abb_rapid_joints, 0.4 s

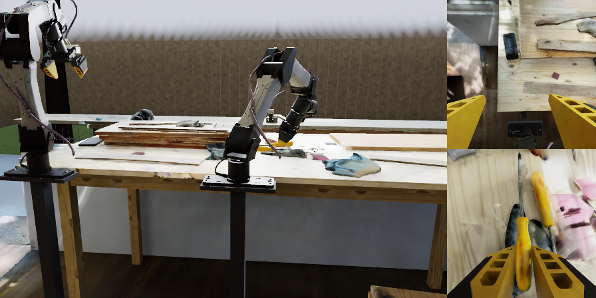R joints -27 133 109 -76 -23 -109, 395 -436 46, 3 42 -91, 99 -15 -3, 20. L joints 13 77 97 -83 7 10, 278 354 305, 47 -1 -88, 2 -100 2, 94. Camera -956 -406 326, 96 14 -22, 14 -99 0
T_ROB_R: MoveAbsJ [-26.6,132.9,108.9,-76.1,-22.6,-109.3], vmax, fine, tool0;
T_ROB_R: g_MoveTo 20.1;
T_ROB_L: MoveAbsJ [13.3,77.3,97.1,-83.0,7.2,10.3], vmax, fine, tool0;
T_ROB_L: g_MoveTo 94.0;

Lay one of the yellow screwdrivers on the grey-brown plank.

T_ROB_R: MoveAbsJ [-26.6,131.5,109.5,-76.5,-22.5,-109.3], vmax, fine, tool0;
T_ROB_R: g_MoveTo 0.0;
